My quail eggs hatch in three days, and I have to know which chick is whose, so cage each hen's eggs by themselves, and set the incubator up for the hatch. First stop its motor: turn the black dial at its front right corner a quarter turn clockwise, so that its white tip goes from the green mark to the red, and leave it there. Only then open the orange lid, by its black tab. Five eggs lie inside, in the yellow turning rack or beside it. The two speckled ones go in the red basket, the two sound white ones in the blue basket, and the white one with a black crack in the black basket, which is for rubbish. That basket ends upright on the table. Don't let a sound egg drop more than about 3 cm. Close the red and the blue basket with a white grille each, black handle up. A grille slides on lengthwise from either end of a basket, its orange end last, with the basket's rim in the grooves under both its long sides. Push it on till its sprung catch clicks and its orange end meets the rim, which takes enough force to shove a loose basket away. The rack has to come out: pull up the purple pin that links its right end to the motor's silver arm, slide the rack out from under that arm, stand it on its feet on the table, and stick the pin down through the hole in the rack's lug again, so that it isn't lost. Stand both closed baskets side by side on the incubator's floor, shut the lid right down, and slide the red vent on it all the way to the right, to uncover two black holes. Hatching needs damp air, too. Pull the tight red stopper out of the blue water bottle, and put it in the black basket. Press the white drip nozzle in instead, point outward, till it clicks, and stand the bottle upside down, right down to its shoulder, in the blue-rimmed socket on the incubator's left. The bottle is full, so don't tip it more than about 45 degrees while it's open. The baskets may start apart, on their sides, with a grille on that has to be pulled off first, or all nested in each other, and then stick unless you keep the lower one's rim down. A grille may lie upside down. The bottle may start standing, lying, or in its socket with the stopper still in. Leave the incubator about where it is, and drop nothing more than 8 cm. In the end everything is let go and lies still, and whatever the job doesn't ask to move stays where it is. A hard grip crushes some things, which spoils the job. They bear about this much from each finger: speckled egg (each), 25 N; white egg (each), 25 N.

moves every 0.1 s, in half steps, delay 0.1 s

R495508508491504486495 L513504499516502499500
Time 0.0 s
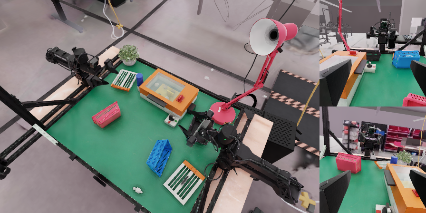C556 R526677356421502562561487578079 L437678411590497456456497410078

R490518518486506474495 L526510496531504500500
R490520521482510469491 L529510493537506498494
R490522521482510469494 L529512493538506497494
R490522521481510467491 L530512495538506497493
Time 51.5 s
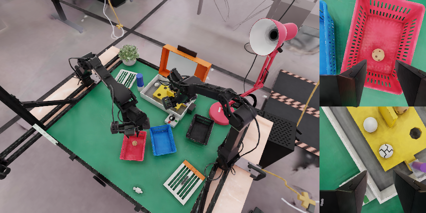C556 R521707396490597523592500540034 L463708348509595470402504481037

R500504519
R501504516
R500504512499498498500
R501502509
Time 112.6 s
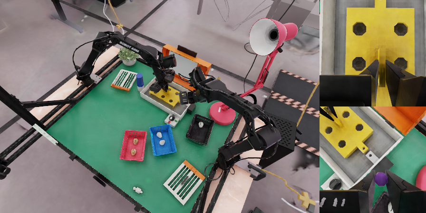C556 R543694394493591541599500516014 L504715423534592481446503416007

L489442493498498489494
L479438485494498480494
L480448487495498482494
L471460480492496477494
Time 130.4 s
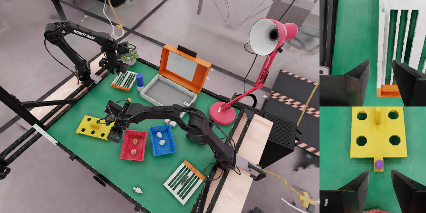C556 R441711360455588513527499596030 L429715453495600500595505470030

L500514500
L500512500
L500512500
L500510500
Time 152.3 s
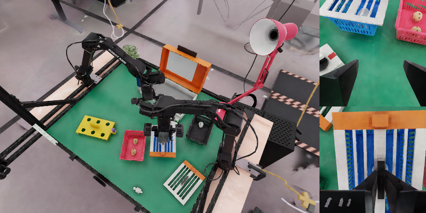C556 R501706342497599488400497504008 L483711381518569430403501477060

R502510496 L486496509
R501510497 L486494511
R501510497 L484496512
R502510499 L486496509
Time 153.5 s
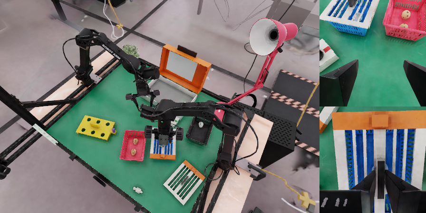C556 R501712341496599487400497507019 L476708385518569430403501477060

hold
hold
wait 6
R500474504
R501452509
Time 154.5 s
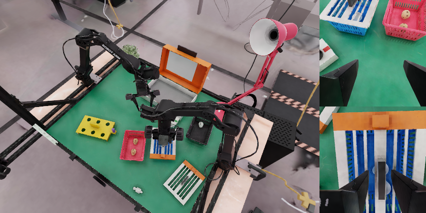C556 R501711341496599487400497507029 L476708385518569430403501477060

R500450507512502500500
R501462502521502499500
R499478498528504499500
R500488496528504499500
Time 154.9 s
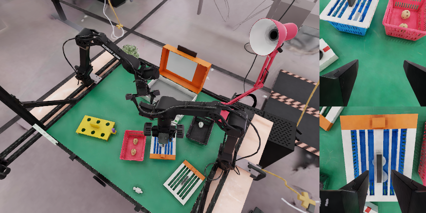C556 R501703342497600497400497507029 L476708385518569430403501477060

R501496497516502499500
hold
hold
hold
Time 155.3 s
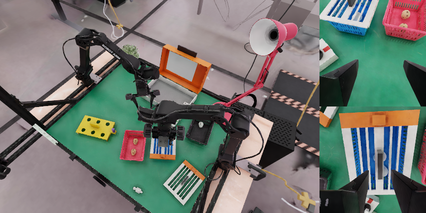C556 R502702341498600506400498509029 L476708385518569430403501477060

hold
R497516499
R496530500
R497532502
R498522501
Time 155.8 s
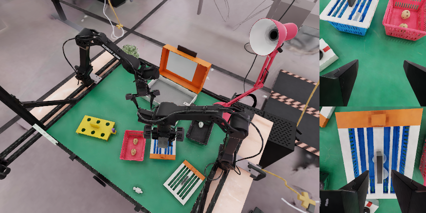C556 R501705341498600506400497509029 L476708385518569430403501477060

R497518499
R500516500
R500514500
R500512500
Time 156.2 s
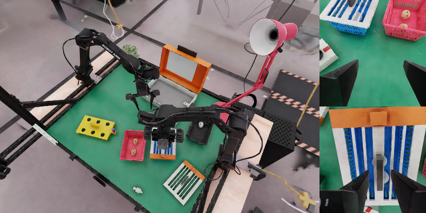C556 R501709341498600506400497509029 L476708385518569430403501477060

R500512500
R498510501500498500500
R500510500
R498508501
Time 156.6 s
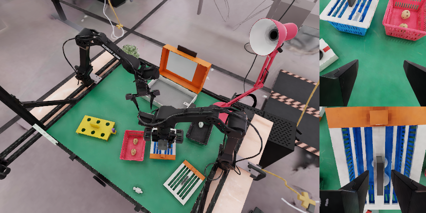C556 R501711341498600506400497508029 L476708385518569430403501477060

R500504500500500500471
R500502500500500500471
R502502499500500500483
R500500500500500500493
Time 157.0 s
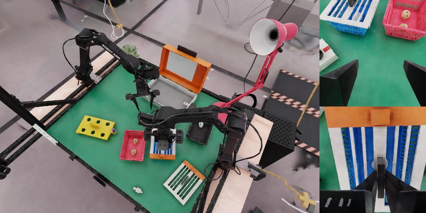C556 R501712341498600506400497508008 L476708385518569430403501477060

R500500500500500500493
R500500500500500500493
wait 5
R501470502 L481490515
R501440502 L460482530
R501434502 L455482531
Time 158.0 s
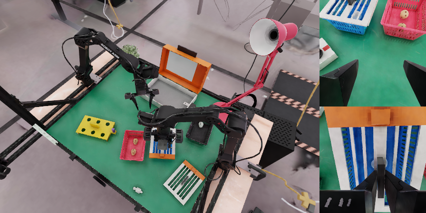C556 R501710342497600506400497508008 L475707386518569430403501477060

R506446525501506502493 L459484526
R511454547501512502493 L461484527501502502500
R517454556501514502493 L461484527
R518468562502514499493 L476490515
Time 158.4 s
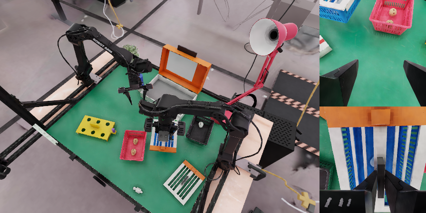C556 R502699346498600506401497512008 L466703392518569430403501477060

R520484568502514499493 L490496504
R519492571500516500493
R513496546500510500493
R511496547500510500493
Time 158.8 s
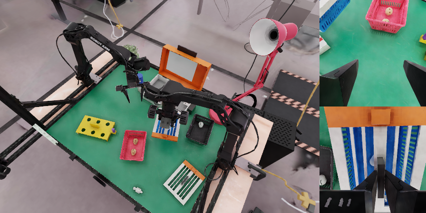C556 R507695360499600507403498523008 L463701394517569430403501478060

R516496559500512500493
R521494574501516502493
R514496548501510502493
R512494549502510499493
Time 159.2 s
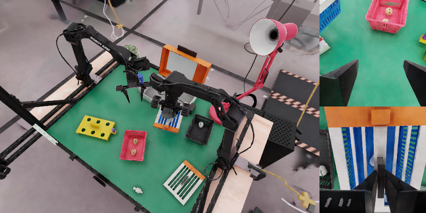C556 R510694372499600507405497531008 L463701394517569430403501478060

R514494560502514499493
R520492573500516500493
R514494548500510500493
R514494548500510500493
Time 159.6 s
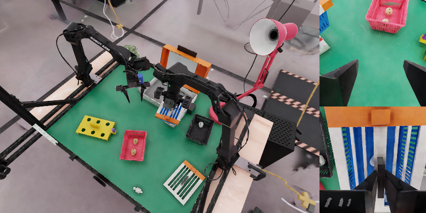C556 R513693383500600507408498539008 L463701394517569430403501478060

R517496560500514500493
R523494573501516502493
R514494548503510501493
R511496547502510499493
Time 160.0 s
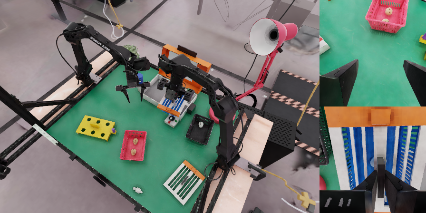C556 R516693394501600506412498547008 L463701394517569430403501478060

R514498555500512500493
R519498559500514500493
R515498550500512500493
R505498527500506500493
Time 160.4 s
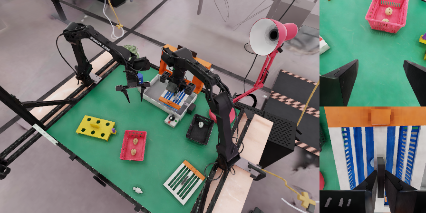C556 R519692405501600507416498554008 L463701394517569430403501478060

R505508518500504500493
R505514518
R503516519500504500493
R504510517
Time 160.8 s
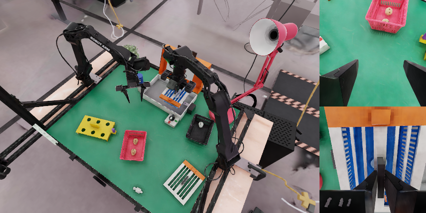C556 R520694409502600506418498557008 L463701394517569430403501478060

R503508512501504502493
R502506511
R501506509
R500506507
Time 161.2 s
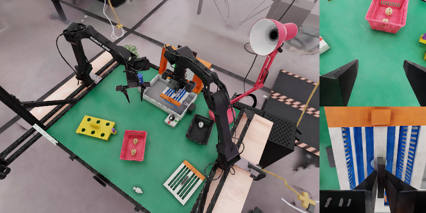C556 R521696412501600506419498558008 L463701394517569430403501478060

R501506509502502499493
R501504509
R502504506
R500500504
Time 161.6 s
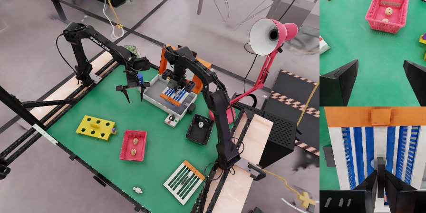C556 R521698413502600506419498558008 L463701394517569430403501478060

hold
hold
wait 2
R501518502
R499534503
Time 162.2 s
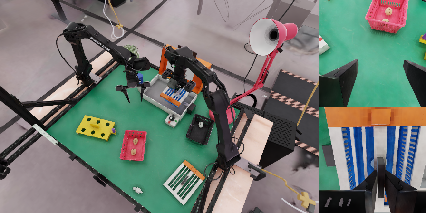C556 R521698413502600507419497559008 L463701394517569430403501478060

R498530501
R498522501
R500524500
R501522502
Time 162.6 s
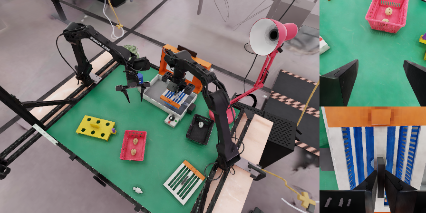C556 R521703413502600506419498559008 L463701394517569430403501478060

R500518500
R500512500
R500512500
R500510500
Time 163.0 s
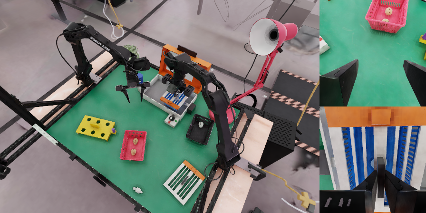C556 R521707413502600507419497559008 L463701394517569430403501478060

R500510500
R500510500
R500508500
R502506499497500499523
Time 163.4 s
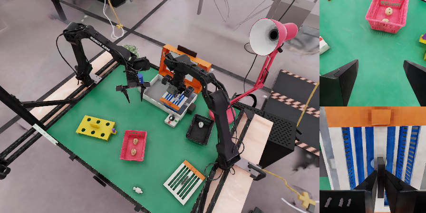C556 R521709414501600507419497559008 L463701394517569430403501478060

R499504498498500501523
R498500501500500500518
hold
hold
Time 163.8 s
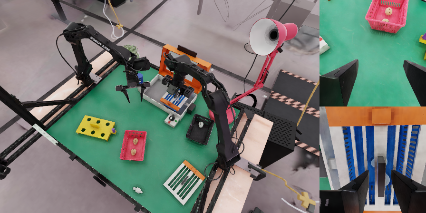C556 R521709414502600506419498559029 L463701394517569430403501478060

hold
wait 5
R502462496
R501424494
R500432467496488500500
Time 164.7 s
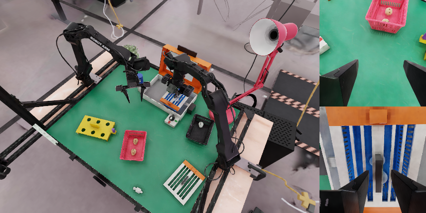C556 R521705414502600507419497559029 L463701394517569430403501478060

R500458441493478500500
R499482442492478498500
R499492439490478499506
R501502431490476499506
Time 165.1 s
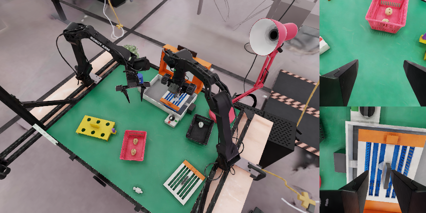C556 R521697404502600502413501548030 L463701394517569430403501478060

R502508432490476499500
R500508433490476499505
R500508429489474498505
R499510432489476498500
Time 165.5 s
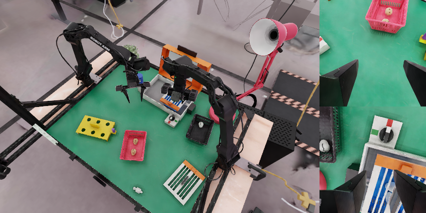C556 R521698390503600495406504533037 L463701394517569430403501478060

R499510432490476499500
R500510429490476499500
R501510431490476499500
R499510432490474499507
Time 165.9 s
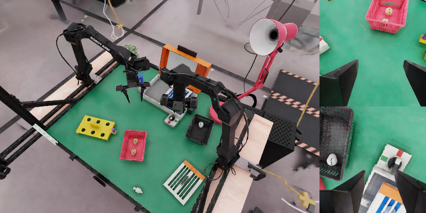C556 R521700376505599489402507516039 L463701394517569430403501478060

R502512428490474499507
R501512431490476499505
R499512432490476499505
R500512429490474499505
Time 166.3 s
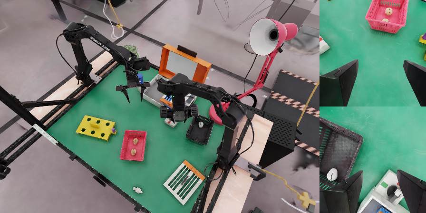C556 R521702362508598483400508498046 L463701394517569430403501478060

R501512431490476499500
R501512431490476499500
R500512429490476499500
R499514432490476499500
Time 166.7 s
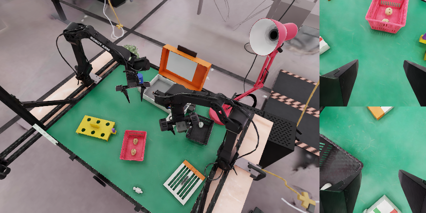C556 R522704350511597479402508483050 L463701394517569430403501478060

R499514432490476499506
R498516430491474501506
R501516431490474499500
R501516431490476499500
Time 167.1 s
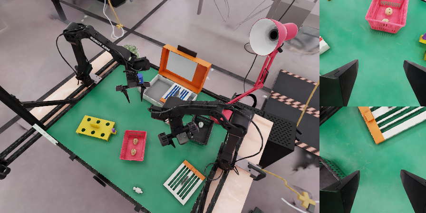C556 R522707334517595474407507463055 L463701394517569430403501478060

R500516429490476499500
R501518431488476500500
R501518431488476500507
R500518433490476499507
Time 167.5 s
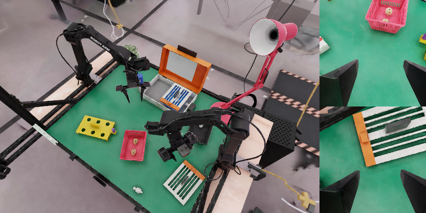C556 R522710321521593471414504450055 L463701394517569430403501478060

R500516441492480498505
R501510457494486499500
R500508467496488500500
R501508471496490500500
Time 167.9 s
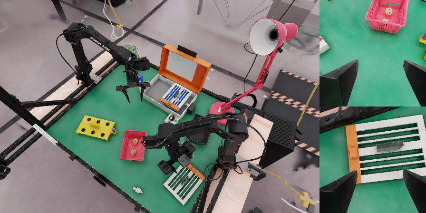C556 R522713310526592469422501438062 L463701394517569430403501478060

R500508474494492499500
R500504478497492499500
R499504484497494499500
R499504487
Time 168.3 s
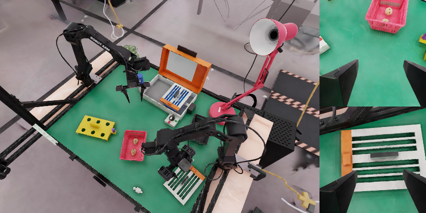C556 R523714304529590468426500433062 L463701394517569430403501478060

R501504490498496501500
R501502490
R501502490497496499500
R500502488
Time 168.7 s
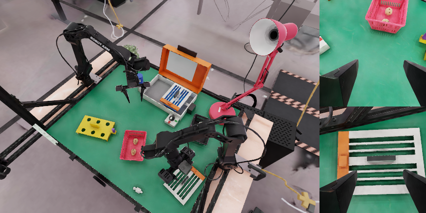C556 R523715302529590468428499431062 L463701394517569430403501478060

R499502491
R500502496
hold
hold
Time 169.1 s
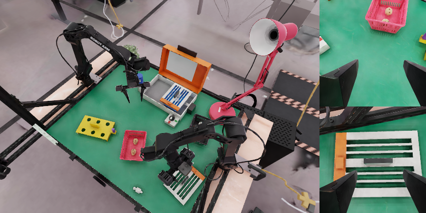C556 R522715301529590468429498430062 L463701394517569430403501478060

hold
R507512493
R512524490
R512526490
R509518492
R507514493
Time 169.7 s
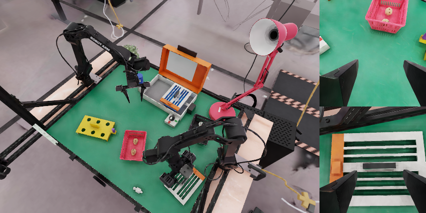C556 R524719299529590468429498430062 L463701394517569430403501478060

R505514492
R506512494
R504510495
R503508498
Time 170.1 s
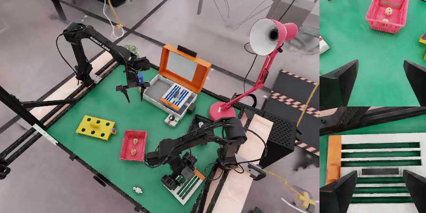C556 R526722298529590468429498430062 L463701394517569430403501478060

R503508498
R504508495
R502508496
R500504500499500498460
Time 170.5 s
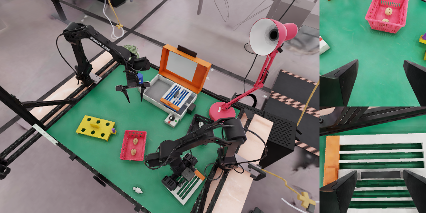C556 R526723297529590468429498430062 L463701394517569430403501478060

R500502500499500498460
R498498501500500500460
R500500500500498500460
R500500500500500500460
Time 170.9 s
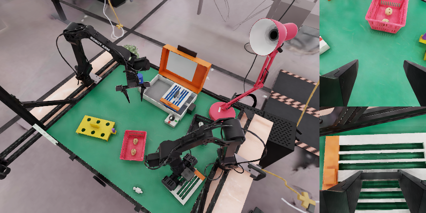C556 R526724298530590467428499430046 L463701394517569430403501478060

R500500500501500502460
hold
hold
hold
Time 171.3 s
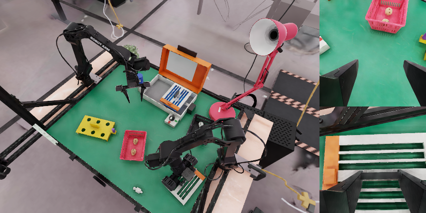C556 R527724297530590468429499430046 L463701394517569430403501478060

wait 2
R496470500500504500490 L503516475492504498500
R493440500503508501490 L504534450485508498500
R493444500503508501490 L500530455485508498500
R486464500506514501490 L502528454485510498500
R478476500510520501490 L503536446482512497500
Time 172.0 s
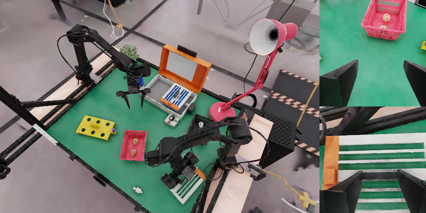C556 R525715297529590468425500433046 L464707386515562423402501482060

R474478500513524501490 L501540438480514498500
R474482500513524501490 L499538439480514498500
R474484500511524502490 L499538439481516500500
R476484499511524502490 L502538440481516500500
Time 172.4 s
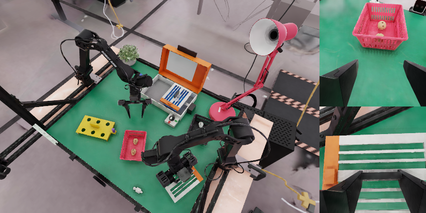C556 R520711298523593472416504446046 L464715374508552415400500491060

R470484498513528501490 L502538440481516500500
R464484499514534503490 L500540441481516500500
R460486500514536503490 L501522464489510498500
R462488500514536503490 L500506488
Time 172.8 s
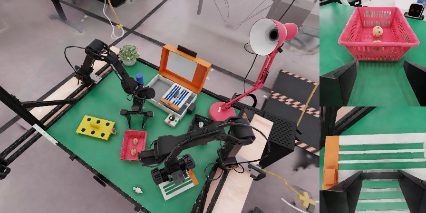C556 R514708298516596477407508465046 L464722363498540409400500502060

R462488500512538504490
R462490500510538505490
R461492499510538505490
R461494499510538505490
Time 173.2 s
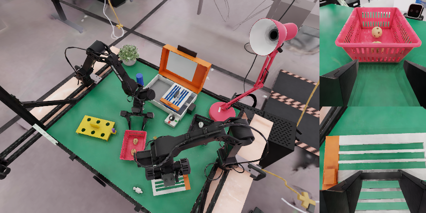C556 R507707298509598483401507491046 L464723362498540408400500502060

R462494500509540506490
R462496500507540507490
R462494500505538508490
R464496499505538508490
